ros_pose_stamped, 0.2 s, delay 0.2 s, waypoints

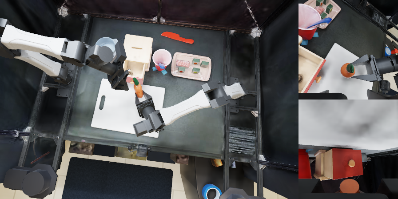R -67 39 120, 74 44 -51, -48 87 5, 30. L -48 105 192, -6 -75 -66, -85 -31 43, 74. Camera -294 -23 954, 23 1 -97, 9 -100 1
right_pose: {position: {x: -0.0668, y: 0.0389, z: 0.1201}, orientation: {x: -0.205, y: 0.845, z: 0.146, w: 0.472}}
right_gripper: {position: 0.0298}
left_pose: {position: {x: -0.0479, y: 0.1053, z: 0.1921}, orientation: {x: 0.791, y: -0.453, z: 0.177, w: 0.372}}
left_gripper: {position: 0.0739}

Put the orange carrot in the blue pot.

right_pose: {position: {x: -0.0639, y: 0.0395, z: 0.1252}, orientation: {x: -0.197, y: 0.846, z: 0.147, w: 0.474}}
right_gripper: {position: 0.0000}
left_pose: {position: {x: -0.0472, y: 0.0992, z: 0.1986}, orientation: {x: 0.789, y: -0.445, z: 0.183, w: 0.381}}
left_gripper: {position: 0.0740}
